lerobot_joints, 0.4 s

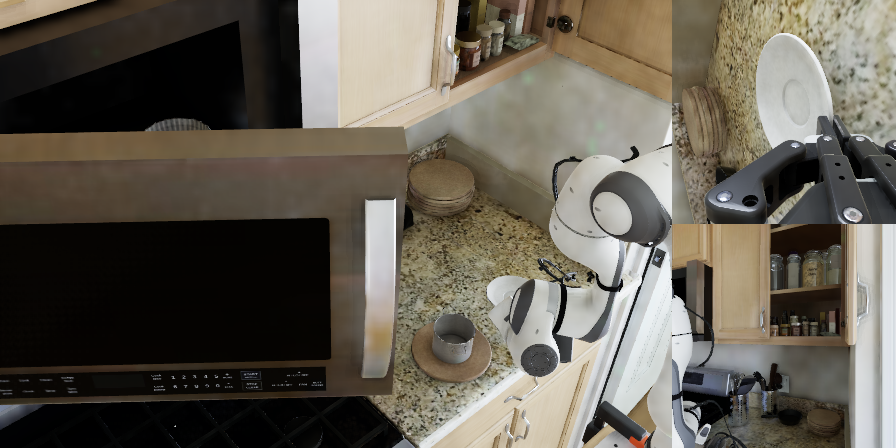R joints -1 23 3 -148 -134 128 81, 487 -95 48, 65 -55 -52, -40 33 -85, 6. Camera -309 922 1353, 64 -42 -65, -55 -83 0
{"j1.pos": -0.7, "j2.pos": 23.4, "j3.pos": 3.2, "j4.pos": -148.1, "j5.pos": -133.7, "j6.pos": 127.6, "j7.pos": 81.3, "grip.pos": 7}

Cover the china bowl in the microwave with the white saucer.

{"j1.pos": -0.9, "j2.pos": 20.9, "j3.pos": 3.1, "j4.pos": -149.6, "j5.pos": -133.8, "j6.pos": 128.8, "j7.pos": 80.9, "grip.pos": 0}
